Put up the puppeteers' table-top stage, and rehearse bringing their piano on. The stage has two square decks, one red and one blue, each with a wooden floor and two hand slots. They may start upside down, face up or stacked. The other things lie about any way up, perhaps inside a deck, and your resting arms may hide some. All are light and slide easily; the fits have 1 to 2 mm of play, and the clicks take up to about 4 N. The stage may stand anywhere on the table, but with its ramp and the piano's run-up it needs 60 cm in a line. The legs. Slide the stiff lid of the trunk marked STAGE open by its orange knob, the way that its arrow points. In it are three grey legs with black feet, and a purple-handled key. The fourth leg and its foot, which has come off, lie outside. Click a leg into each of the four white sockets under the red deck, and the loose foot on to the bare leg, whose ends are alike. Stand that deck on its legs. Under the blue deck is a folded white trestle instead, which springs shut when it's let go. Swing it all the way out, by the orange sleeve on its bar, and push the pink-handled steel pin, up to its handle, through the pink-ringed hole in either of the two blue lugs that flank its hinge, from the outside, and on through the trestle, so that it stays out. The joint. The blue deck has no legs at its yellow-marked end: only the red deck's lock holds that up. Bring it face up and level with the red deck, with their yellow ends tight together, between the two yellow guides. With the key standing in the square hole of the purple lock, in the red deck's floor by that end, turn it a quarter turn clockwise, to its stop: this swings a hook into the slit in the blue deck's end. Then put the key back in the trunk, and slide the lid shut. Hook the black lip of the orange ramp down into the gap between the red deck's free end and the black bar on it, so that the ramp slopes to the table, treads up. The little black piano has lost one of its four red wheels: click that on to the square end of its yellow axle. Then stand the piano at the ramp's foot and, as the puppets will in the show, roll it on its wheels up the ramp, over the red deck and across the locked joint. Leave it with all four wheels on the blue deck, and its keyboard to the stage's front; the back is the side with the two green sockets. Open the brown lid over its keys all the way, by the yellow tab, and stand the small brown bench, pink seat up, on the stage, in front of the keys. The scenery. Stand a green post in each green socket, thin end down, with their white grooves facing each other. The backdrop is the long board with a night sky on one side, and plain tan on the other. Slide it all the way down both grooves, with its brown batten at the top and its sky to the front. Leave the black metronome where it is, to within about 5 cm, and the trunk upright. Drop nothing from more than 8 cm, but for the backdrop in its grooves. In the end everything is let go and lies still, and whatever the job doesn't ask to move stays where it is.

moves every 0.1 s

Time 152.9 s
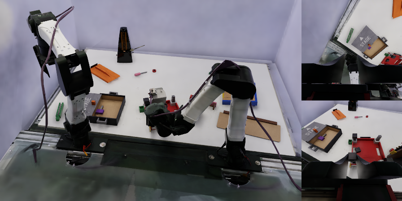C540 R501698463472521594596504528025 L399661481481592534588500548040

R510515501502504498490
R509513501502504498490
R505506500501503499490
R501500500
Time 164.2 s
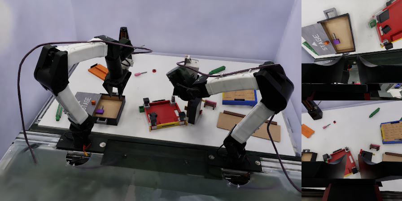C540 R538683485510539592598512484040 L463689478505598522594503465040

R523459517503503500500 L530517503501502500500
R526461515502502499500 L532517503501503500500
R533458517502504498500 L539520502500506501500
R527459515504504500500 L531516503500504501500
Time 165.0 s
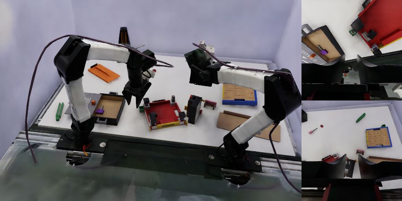C540 R557674492520546587597502476040 L483700478505598517587504451040

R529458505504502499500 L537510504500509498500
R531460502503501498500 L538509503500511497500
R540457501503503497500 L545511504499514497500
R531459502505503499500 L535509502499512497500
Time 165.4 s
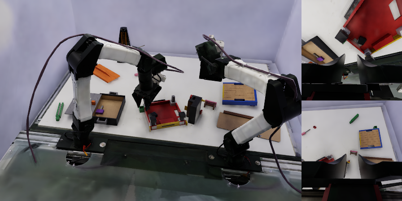C540 R568669492525549583596498472040 L493705478506599515582503443040

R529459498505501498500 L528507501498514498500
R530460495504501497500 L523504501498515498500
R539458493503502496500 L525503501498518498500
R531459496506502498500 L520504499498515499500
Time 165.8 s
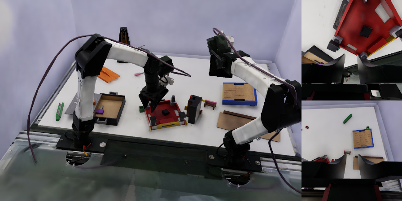C540 R578664490529552580595494470040 L499707479508599512575501433040

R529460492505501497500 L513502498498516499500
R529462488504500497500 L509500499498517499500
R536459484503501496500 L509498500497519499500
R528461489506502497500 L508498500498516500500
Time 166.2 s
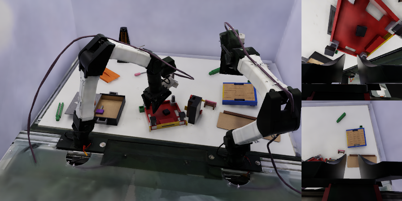C540 R587660485533555577594491467040 L502708479511599508565500424040

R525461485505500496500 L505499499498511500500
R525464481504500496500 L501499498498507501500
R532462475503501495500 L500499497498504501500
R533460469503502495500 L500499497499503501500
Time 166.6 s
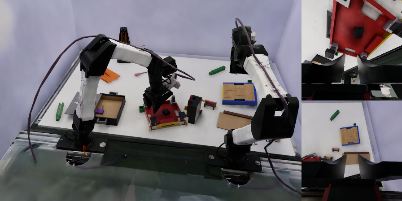C540 R596656479536558573593487465040 L503708479511599507560499420040

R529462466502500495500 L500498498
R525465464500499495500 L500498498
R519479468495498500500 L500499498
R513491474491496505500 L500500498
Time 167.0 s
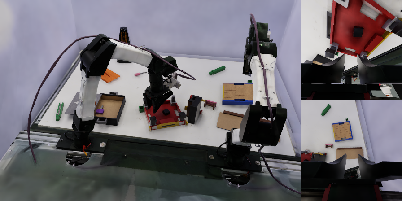C540 R604652469538562568591485462040 L503707479511599507559499419040

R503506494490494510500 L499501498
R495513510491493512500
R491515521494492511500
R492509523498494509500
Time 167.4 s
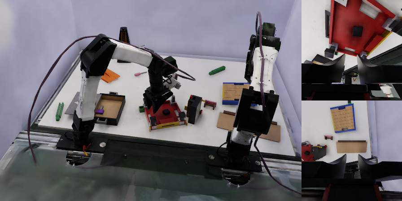C540 R605660467527578556594492466040 L503708479511599506559499419040

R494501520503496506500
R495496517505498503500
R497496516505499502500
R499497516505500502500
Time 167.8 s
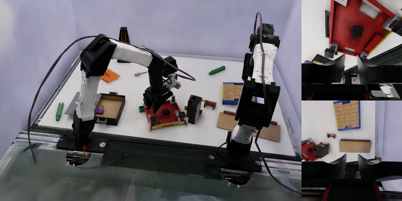C540 R602664470519583552595498470040 L503708479511599506559499419040

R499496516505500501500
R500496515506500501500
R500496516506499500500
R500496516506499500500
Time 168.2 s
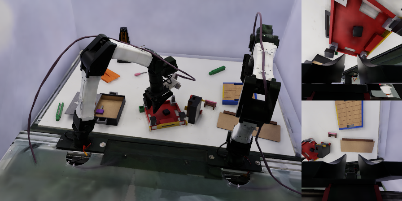C540 R601667471514586550595501470040 L503708479511599506559499419040

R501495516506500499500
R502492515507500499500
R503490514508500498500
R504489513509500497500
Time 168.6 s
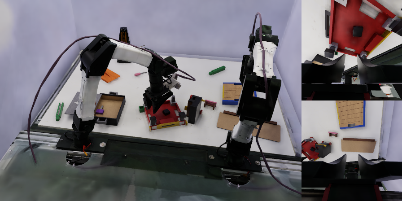C540 R600668472512587548595503470040 L503708479511599506559499419040

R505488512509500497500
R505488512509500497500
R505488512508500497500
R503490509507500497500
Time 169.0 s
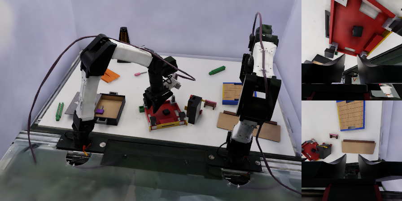C540 R601667474513585551596503471040 L503708479511599506559499419040

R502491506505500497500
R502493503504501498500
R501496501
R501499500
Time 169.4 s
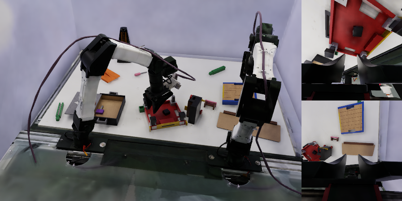C540 R601665475514582555595503470040 L503708479511599506559499419040

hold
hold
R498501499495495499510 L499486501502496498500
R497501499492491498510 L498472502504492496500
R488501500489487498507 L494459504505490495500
